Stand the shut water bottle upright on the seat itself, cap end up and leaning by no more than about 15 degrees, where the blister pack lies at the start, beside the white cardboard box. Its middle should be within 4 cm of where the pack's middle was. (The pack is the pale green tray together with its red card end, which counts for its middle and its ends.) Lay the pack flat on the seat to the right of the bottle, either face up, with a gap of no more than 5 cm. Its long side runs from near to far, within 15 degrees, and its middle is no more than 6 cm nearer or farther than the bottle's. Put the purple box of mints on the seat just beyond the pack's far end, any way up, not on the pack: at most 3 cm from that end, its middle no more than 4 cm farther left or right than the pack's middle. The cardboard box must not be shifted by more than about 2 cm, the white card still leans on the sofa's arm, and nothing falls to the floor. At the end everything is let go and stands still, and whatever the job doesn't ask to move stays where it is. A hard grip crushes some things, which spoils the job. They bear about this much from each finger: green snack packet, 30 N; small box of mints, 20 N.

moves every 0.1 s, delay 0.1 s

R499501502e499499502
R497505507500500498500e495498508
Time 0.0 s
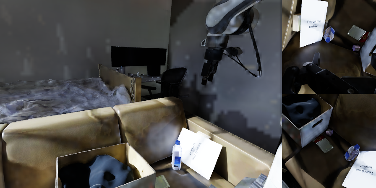C518 R582543414497600508433504426088e608454294

R494512515501501496500e488495518
R489520526502501494500e480493530
R483529536502501492500e471491543
R478539544503501490500e463492556
R473550549503500489500e456495567
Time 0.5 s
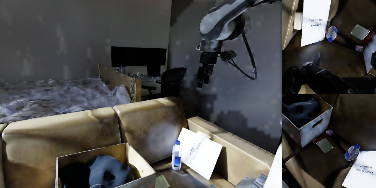C518 R578548420501600509433508426088e604452301

R467562552503499488500e450501576
R461574551502498489500e445508583
R455587548502497490500e442517588
R451599543501497492500e441528591
R448610534501496494500e441539590
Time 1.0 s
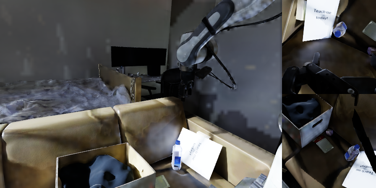C518 R564573434512598513437518424088e587454326

R445618523500495496500e441549587
R443624511499494498500e444559581
R442628497498494501500e448567575
R444628485497495503500e453573567
R448624474496496505500e458576559
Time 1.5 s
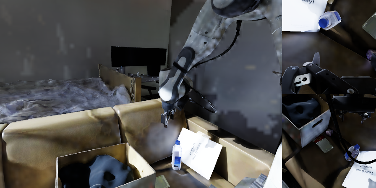C518 R543617436514598512444518419088e568471354

R452618465495497506500e464577550
R457608459495498507500e470575541
R463596456495500507500e476571532
R469582457495501507500e481563525
R474567461496501507500e486554518
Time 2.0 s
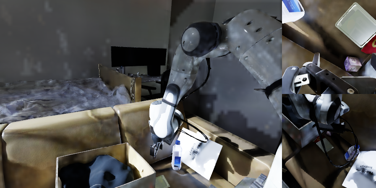C518 R526659419506600504446507416088e556496371

R480550470497501506500e491542513
R486532481498501504500e495528508
R492516493e498515504
R495505500
R497499503
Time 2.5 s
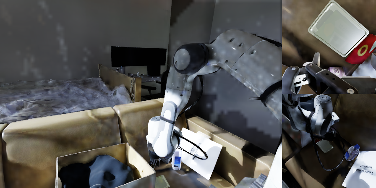C518 R521675408501600499446500416088e552510376

R498498502
R498498501
R499498500
hold
hold
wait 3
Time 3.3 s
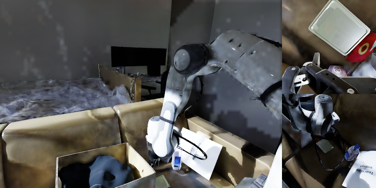C518 R520675409500600500446500416088e552511376

hold
hold
hold
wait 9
R496509510502500503500
R492518522503501506500
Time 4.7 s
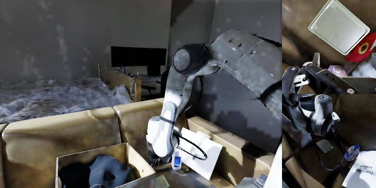C518 R520675409500600500445500416088e552511376

R492523525503501507500
R490534531504500508500
R488542535505499509500
R485547538505499510500
R486541530504499508500
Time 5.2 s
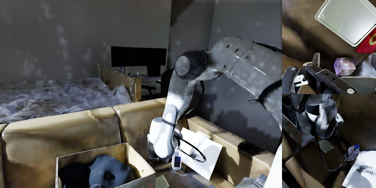C518 R518680417491600505443499418088e556518380

R486545525504499508500
R485549522505499508500
R483555522506498509500
R486547517505498507500
R489543513504498504500
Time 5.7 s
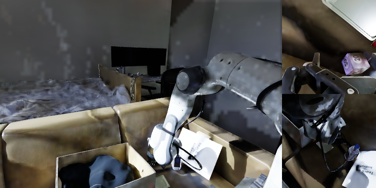C518 R514692425482598509442497419088e560533383

R492538510502498502500
R492531508502498501500
R493526507
R495520495501496500500
R495514484501493500500
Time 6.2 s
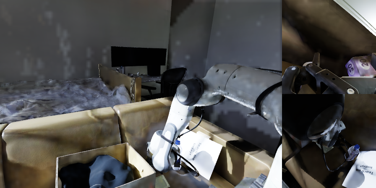C518 R511700428478597512442497419088e561544383

R494510474500488500500
R494507468499484500500
R496505464499481500500
R500503464499480500500
R506500464499479499500
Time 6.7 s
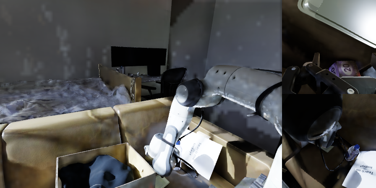C518 R507702419476597508454496411088e561545383

R511498464500478499500
R515496465501478498500
R518495465501478498500
R523495467501478496500
R527495470501477494500
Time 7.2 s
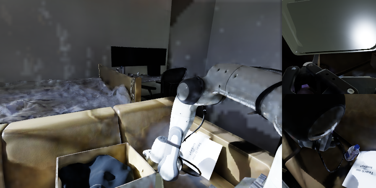C518 R508701407473596502478496403088e562542383

R531495473502477492500
R534494476502476491500
R536494480502476489500
R537494482502475489500
R540495487502475488500
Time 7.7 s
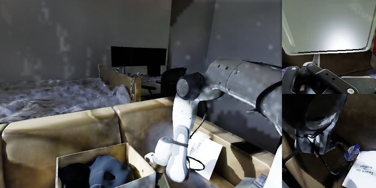C518 R516699397479598496504497400088e561537383

R542495491501474487500
R543495497501474487500
R543494501501474487500
R542494507500479489500
R541494511500484491500
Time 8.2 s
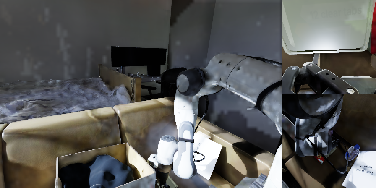C518 R528697394492599493533496406088e561532384

R537495514500490494500
R533496514499493495500
R526498511499495496500
R520499508499496497500
R510496503499497497500
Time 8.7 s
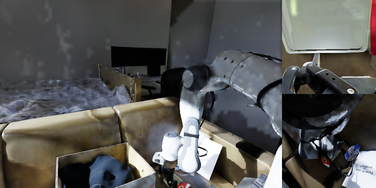C518 R539696398497600492541494409088e567528386

R504493499499497497500
R505473506501503497500
R508454515504509497500
R511445520505512496478
R513443521505512496478
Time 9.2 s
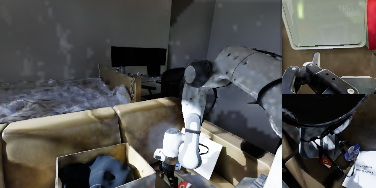C518 R540690401497600494537495407087e569523386

R513446518505512496480
R512451515504511497491
R510467509503508497500
R508481504502505497500
R507492501501503497500
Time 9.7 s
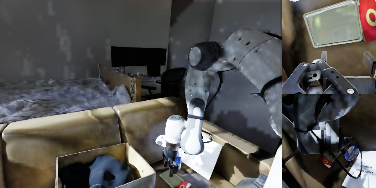C518 R542672407497600499526500403066e570507383

R505499501500502497500
R503501502500502498500
R503501504
R503501504
R502501504
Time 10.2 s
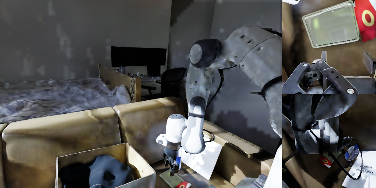C518 R543671406498600499524500403066e570505382

R502501504
R502501504
R502501504
R502501504
R502500503
R502500502
R503500502501498498500
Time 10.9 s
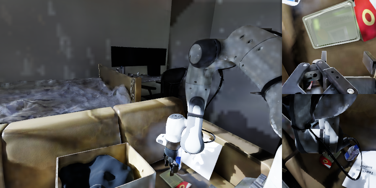C518 R543671407498600499522500402066e570505382

R503500502501498498500
R503500502
R502500502
R502500503
R502500503
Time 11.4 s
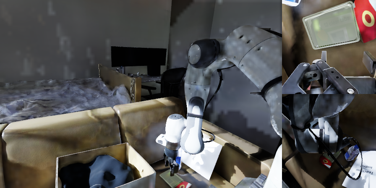C518 R543671407499600500523500403066e569505382

R501499502
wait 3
R497502503500501500500e499502500
R489507509502505502500e494510501
R476515516504511505500e486522502
R462526524506519509500e478536503
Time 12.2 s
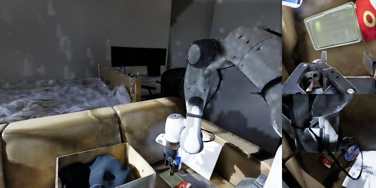C518 R543671408499600501520501402066e567506381

R449538529507524513500e469553503
R440548530507527517500e464568501
R434553529506529520500e462578497
R432554524505529521500e463583493
R433552519504527522500e466583488
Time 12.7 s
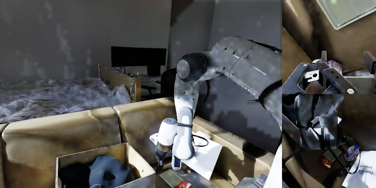C518 R524678418485598512488510401066e557518380

R436547513503524522500e471580484
R443541506501520521500e477573483
R454534501500515519500e484563484
R468526500499511514500e491549488
R483520500499506509500e497535493
